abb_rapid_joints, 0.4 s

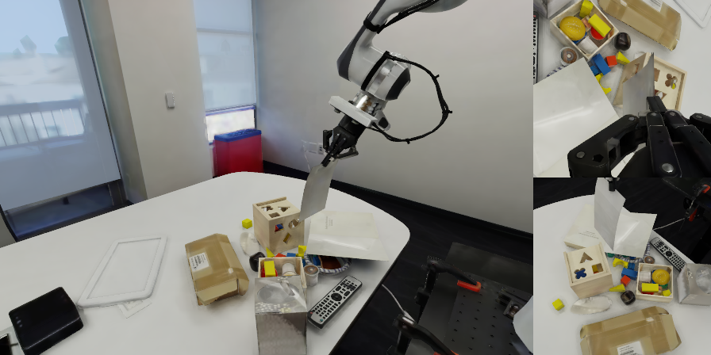R joints -26 17 -7 -124 54 135 18, 545 -225 333, 41 40 -82, 91 -13 39, 2. Camera 155 518 612, 60 -71 -37, -77 -63 -4
MoveAbsJ [-25.7,16.6,-6.6,-123.9,54.4,135.4,17.8], vmax, fine, tool0;
g_MoveTo 1.6;

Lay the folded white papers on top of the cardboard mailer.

MoveAbsJ [-14.9,17.2,-0.7,-121.0,57.3,148.0,37.8], vmax, fine, tool0;
g_MoveTo 0.0;
